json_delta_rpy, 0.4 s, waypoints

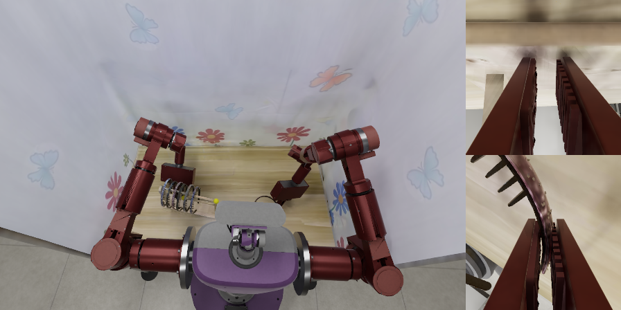R 284 -172 76, -40 33 -86, 29 -84 -45, 5. L 327 334 30, -72 10 -69, -15 -99 1, 9. Camera -93 37 1231, 49 1 -87, 5 -100 1

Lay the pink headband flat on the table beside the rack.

{"right": {"position": {"x": 1.7, "y": -83.4, "z": -16.9}, "rotation": {"roll": -16.0, "pitch": 0.6, "yaw": -7.4}, "grip": 0.00}, "left": {"position": {"x": 0.9, "y": -0.1, "z": -2.6}, "rotation": {"roll": 0.0, "pitch": -0.5, "yaw": -0.3}, "grip": 0.09}}
